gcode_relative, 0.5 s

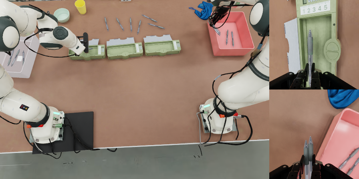R 563 -576 146, -1 3 -100, 37 -93 -3, 20. L 470 341 64, 36 1 -93, -93 3 -36, 10. Camera -247 -3 1105, 35 -2 -94, -5 -100 0

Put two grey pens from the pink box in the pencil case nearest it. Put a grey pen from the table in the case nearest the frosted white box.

T1 G91 G1 X-9.7 Y56.6 Z-3.7 A0.1 B-0.1 C9.5 S0.2
T2 G91 G1 X-0.3 Y0.8 Z-8.5 A0.0 B-0.2 C0.1 S0.0
